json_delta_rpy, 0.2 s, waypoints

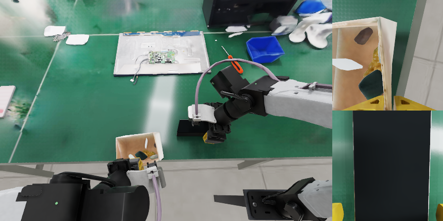R 235 -138 37, 0 38 -93, 100 -1 -1, 71. L 97 72 89, 52 -32 -79, -85 -23 -47, 4. Camera 28 -9 563, 46 1 -89, 0 -100 -1

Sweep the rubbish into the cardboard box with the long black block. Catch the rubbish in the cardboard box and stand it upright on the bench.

{"right": {"position": {"x": 0.9, "y": -13.7, "z": 21.8}, "rotation": {"roll": -1.3, "pitch": 0.8, "yaw": 0.4}, "grip": 0.90}, "left": {"position": {"x": 56.5, "y": 6.8, "z": -2.2}, "rotation": {"roll": 2.5, "pitch": 0.5, "yaw": -4.8}, "grip": 0.00}}
